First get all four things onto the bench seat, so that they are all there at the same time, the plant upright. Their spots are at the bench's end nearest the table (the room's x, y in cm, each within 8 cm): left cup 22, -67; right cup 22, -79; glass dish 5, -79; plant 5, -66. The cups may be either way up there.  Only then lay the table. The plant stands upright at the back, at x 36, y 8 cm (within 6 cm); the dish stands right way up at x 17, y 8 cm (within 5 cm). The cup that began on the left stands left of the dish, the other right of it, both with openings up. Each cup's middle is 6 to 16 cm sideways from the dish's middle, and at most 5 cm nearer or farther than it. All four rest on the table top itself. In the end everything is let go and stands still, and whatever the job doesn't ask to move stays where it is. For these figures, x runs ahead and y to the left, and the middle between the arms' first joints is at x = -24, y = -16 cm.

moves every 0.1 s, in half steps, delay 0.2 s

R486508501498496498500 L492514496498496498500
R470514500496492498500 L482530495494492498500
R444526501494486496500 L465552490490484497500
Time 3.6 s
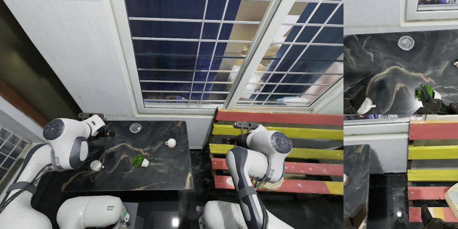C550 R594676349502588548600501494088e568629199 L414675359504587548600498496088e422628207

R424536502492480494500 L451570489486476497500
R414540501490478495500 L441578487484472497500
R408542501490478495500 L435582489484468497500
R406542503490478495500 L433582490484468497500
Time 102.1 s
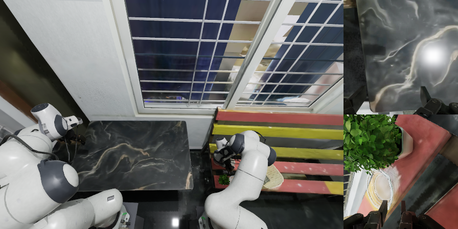C550 R643820353534580450458560568027e612663332 L356712361500600500600500497087e418600267

R456456530535514522540
R452472533535516522533
R450480537535518522520
R448486541535518520507
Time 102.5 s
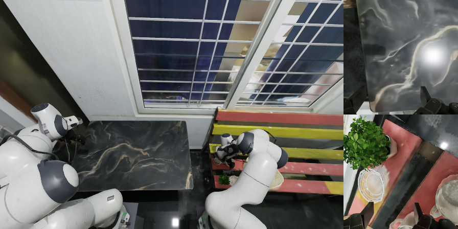C550 R638813361523591465458542581075e615652326 L356712361500600500600500497087e418600267

R454490537533516518500
R461488524525512515500
R467490516519510513500
R471492512515508511500
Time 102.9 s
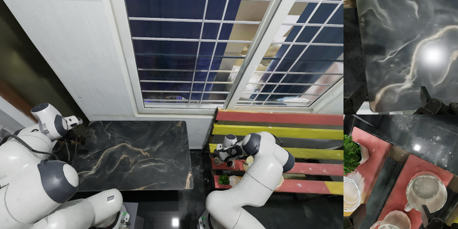C550 R631814371509598485463517591088e619650322 L356712361500600500600500497087e418600267

R474496509513508509500
R476498507510506507500
R476502503508504508500
R480500497506502506500
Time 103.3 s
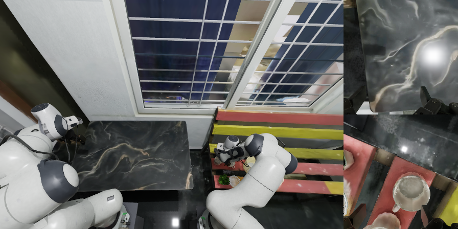C550 R629814375505600493466508594088e621650321 L356712361500600500600500497087e418600267

R484502497504502506500
R486504497504502506500
R486504497506504506500
R486504495504502504500
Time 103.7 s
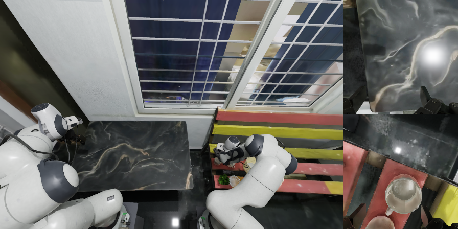C550 R627814377502600498468503595088e622651321 L356712361500600500600500497087e418600267

R489502491
R491500486
R495498486
R497496486
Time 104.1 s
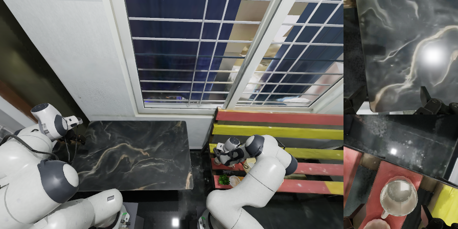C550 R626815378500600501470499595088e623652321 L356712361500600500600500497087e418600267

R497496486
R497496486
R499496488
R501494490
R504494494
R506492496
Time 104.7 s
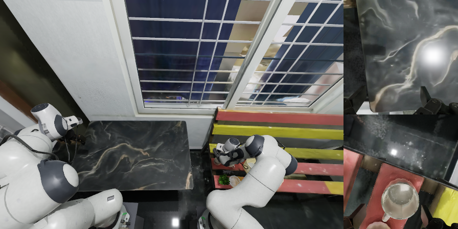C550 R625816377499600501469499595088e623653321 L356712361500600500600500497087e418600267

R506492496
R504492498
R502494498
R502498498
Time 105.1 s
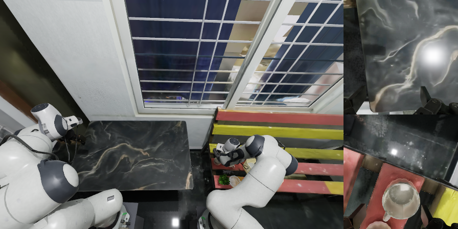C550 R625815377499600501469499595088e623652320 L356712361500600500600500497087e418600267

hold
hold
hold
hold
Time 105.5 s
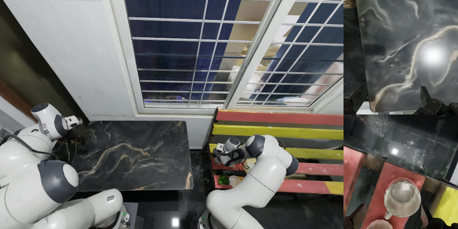C550 R626815376500600500469500595088e623651320 L356712361500600500600500497087e418600267

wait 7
R493500512
R487498521
R485498525
R487498525
R495500522
R501500518
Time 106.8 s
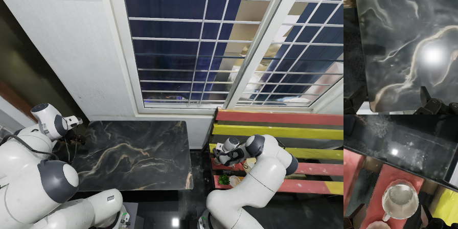C550 R624814377499600500468500595088e622651320 L356712361500600500600500497087e418600267

R503504514
R503506514
R503518514
R503530514
R503544514
R505554514
R507550516
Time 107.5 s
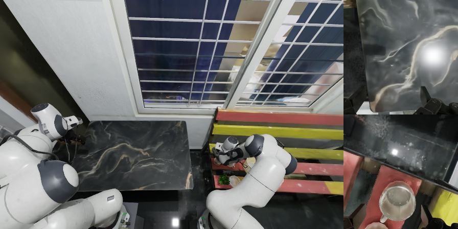C550 R623815378500600500468500595088e622652321 L355712361500600500600500497087e418600267

R507548518
R507542520
R507538520
R507536520
